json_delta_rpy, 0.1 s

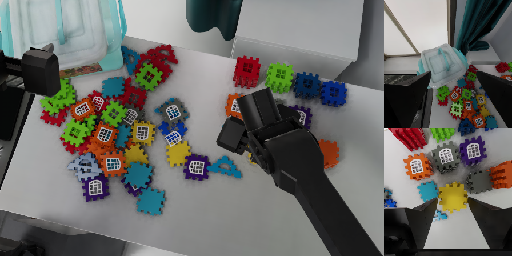R 339 -113 65, 26 -3 -97, -20 -98 -2, 59. L 357 318 282, 78 2 -62, 1 -100 -1, 86. Camera 163 -7 785, 25 6 -97, 25 -97 0

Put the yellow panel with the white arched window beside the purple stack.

{"right": {"position": {"x": 0.0, "y": 0.0, "z": 5.0}}}
